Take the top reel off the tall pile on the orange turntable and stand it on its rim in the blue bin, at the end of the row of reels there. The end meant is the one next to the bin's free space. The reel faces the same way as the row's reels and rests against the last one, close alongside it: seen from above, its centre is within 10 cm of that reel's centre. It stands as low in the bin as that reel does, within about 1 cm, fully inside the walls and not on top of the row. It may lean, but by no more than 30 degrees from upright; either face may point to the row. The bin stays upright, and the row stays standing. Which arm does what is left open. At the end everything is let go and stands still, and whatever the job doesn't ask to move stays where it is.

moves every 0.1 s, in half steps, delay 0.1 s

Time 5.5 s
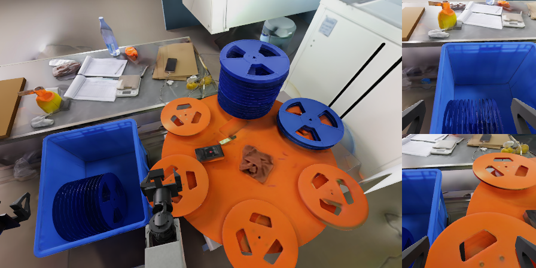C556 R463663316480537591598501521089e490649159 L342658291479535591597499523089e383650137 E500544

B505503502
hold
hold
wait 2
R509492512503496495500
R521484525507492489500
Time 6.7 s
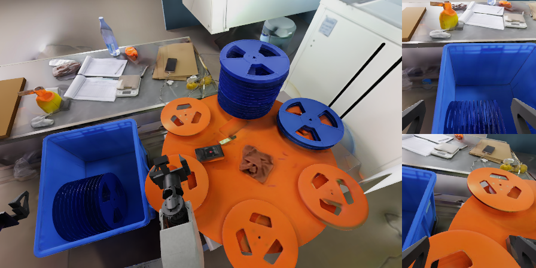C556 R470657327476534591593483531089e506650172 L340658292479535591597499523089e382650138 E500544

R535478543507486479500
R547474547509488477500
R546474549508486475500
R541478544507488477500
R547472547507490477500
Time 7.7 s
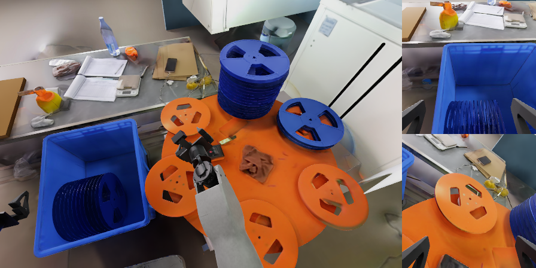C556 R490648348470537588571447546089e537642197 L340658292479535591597499523089e382650138 E500544

R555474547504492474500
R557476548502492474500
R557480548500494473500
R561476549502496474500
R561476549499494475500
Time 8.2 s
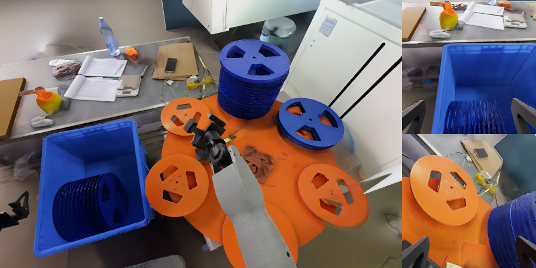C556 R504643359474543586555433550089e550633208 L340658292479535591597499523089e382650138 E500544

R561480547497496475500
R540484532500498484500
R538482529500498484500
R546488533497498479500
R564488541496500474500
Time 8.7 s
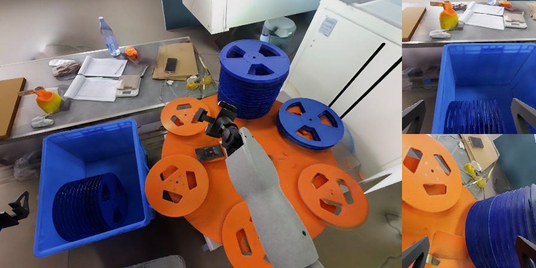C556 R515640368479548585542426553089e558624218 L340658292479535591597499523089e382650138 E500544

R548480533500500484500
R546474533499500485500
R550482532496500481500
R565488537493502476500
R547480529498502483500
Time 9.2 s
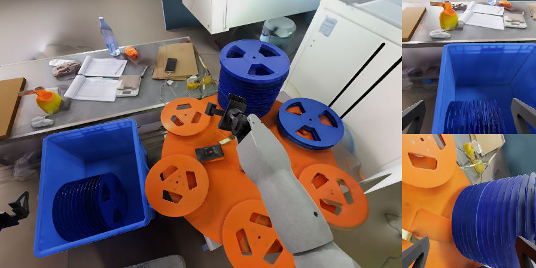C556 R528639375488555582529423556089e564614225 L340658292479535591597499523089e382650138 E500544

R546472531499504485500
R555480531496504483500
R568484536492506480500
R549478528497504485500
R543468536499504487500
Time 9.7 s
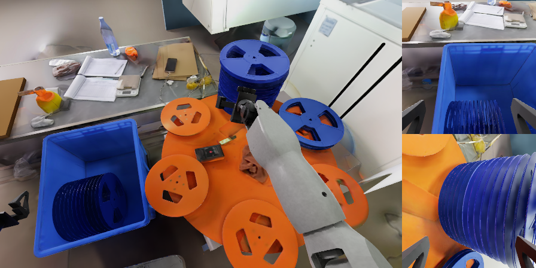C556 R541636382498560580519422560089e567606233 L340658292479535591597499523089e382650138 E500544

R544478541495504487500
R538482533496504491500
R537468535498504491500
R527476527497502493500
R517486516
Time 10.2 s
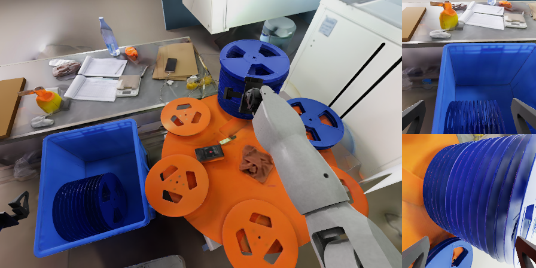C556 R549632389506564577513423563089e568601241 L340658292479535591597499523089e382650138 E500544

R515482524498500498500
R515492526
R522482540497502497500
R523474544497504495500
R521478544495502497500
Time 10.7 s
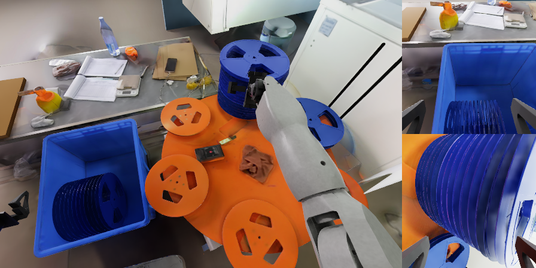C556 R554631395509566574511425565089e565600247 L340658292479535591597499523089e382650138 E500544

R512482536496502499500
R507484530
R502488525498500500500
R499498520
R498496518
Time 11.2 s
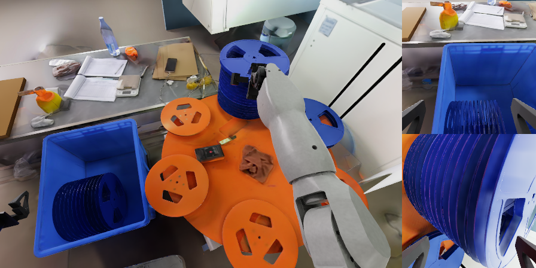C556 R557628402511569572511427568089e561600255 L340658292479535591597499523089e382650138 E500544

R500494516498500502500
R501496515
R500494516
R499496512
R497500505
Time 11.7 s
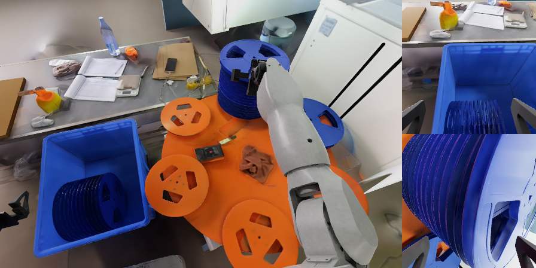C556 R558627406511570571511428569089e558600259 L340658292479535591597499523089e382650138 E500544

R496502501
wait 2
R507512504496500501500
R519520508491500502500
R524522510491500502500
R524518512494500501500
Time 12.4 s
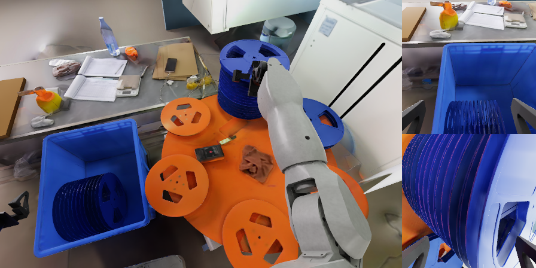C556 R560630406510573568511431572089e557601261 L340658292479535591597499523089e382650138 E500544

R514520509
R505526507
R497526503
R498526502
R497514493
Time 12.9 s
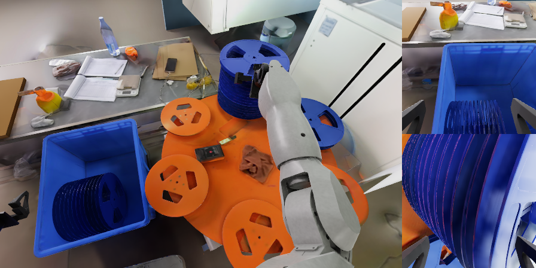C556 R562635408510574566512433573089e555602263 L340658292479535591597499523089e382650138 E500544

R500506484
R498504471
R503500462
R504500456
R502504453
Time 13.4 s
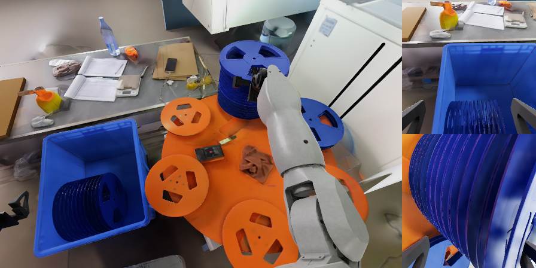C556 R560636404509574567511432573089e558602259 L340658292479535591597499523089e382650138 E500544

R500506455
R498508454
R498508454
R500510457
R501510469
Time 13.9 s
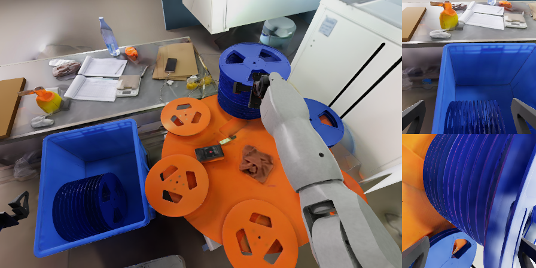C556 R559635394510573568511432572089e564599250 L340658292479535591597499523089e382650138 E500544

R504504484
R502496492
R501476496
R499462496
R502468498
